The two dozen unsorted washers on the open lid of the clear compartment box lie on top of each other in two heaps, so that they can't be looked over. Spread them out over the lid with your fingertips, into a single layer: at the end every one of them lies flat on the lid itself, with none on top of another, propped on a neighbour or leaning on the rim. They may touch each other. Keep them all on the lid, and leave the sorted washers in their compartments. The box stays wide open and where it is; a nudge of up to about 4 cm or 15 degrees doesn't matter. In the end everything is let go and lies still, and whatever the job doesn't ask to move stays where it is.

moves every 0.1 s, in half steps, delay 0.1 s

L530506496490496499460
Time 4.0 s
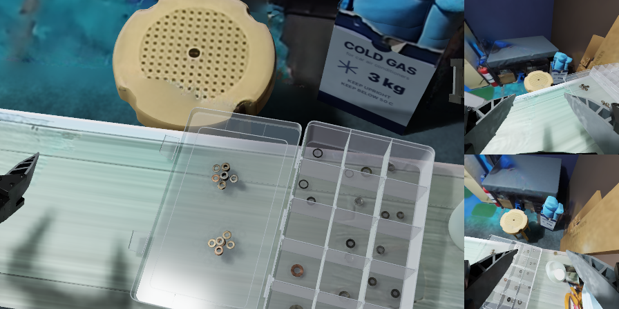C565 R567637330501584555600499500082e615608238 L441666327533558575591502458083e385603214

L557514492480492499460
L554504495486498500460
L552506495488500502460
L561514492484494500470e490482588
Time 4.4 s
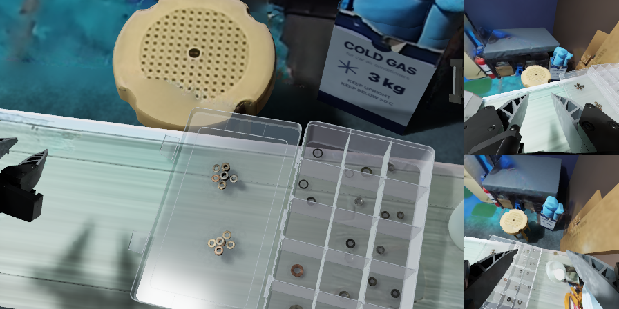C565 R567637330501584555600499500082e615608238 L449668326529566569593497463030e383602223

L563510491486498500486e494474592
L562510494486498500500
L566516493484496500500
L563518489484500504500
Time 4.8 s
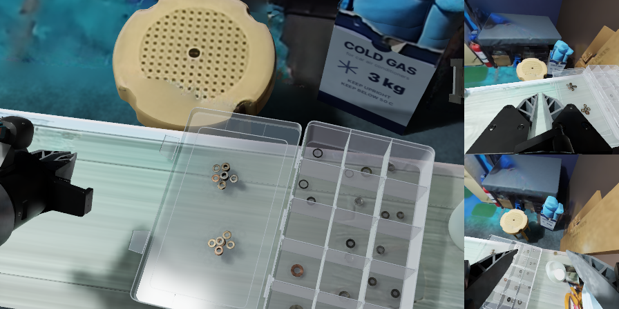C565 R567637330501584555600499500082e615608238 L463671324527574562595490471006e385592247

L561522490485500506500
L565528489482498504500
L565528489484498502500
L565530489484498502500
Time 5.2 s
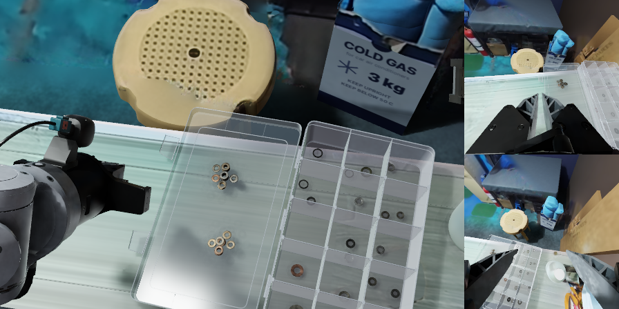C565 R567637330501584555600499500082e615608238 L475676322524581553596488476006e396579273

L565534489482496500500
L559530492484496500500
L554534495484496500500e571496559
L550536495484496500500e572494553
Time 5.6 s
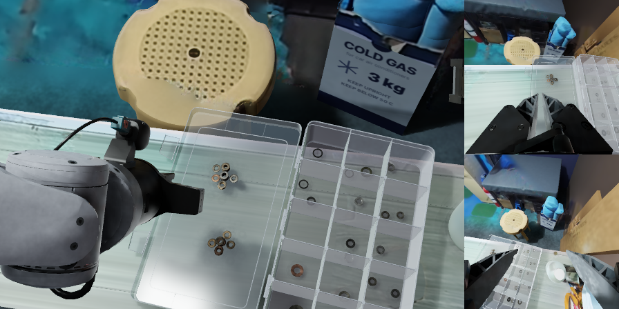C565 R567637330501584555600499500082e615608238 L485681320522587544597486481006e407579285

L542530496488496502500
L528520496492498501500
L522520497
L518522498e545488522
